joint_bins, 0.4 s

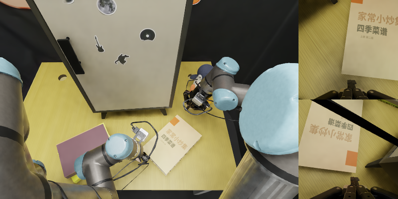R joints 81 -67 118 -136 -72 26, 514 -183 136, -4 33 -94, 60 76 24, 0. L joints 24 -68 150 -185 -83 -207, 305 46 86, 20 -16 -97, -62 -79 0, 0. Camera 79 -6 902, 53 2 -85, 1 -100 -1

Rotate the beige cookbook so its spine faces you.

124 121 143 117 124 152 0 137 130 125 128 127 164 0
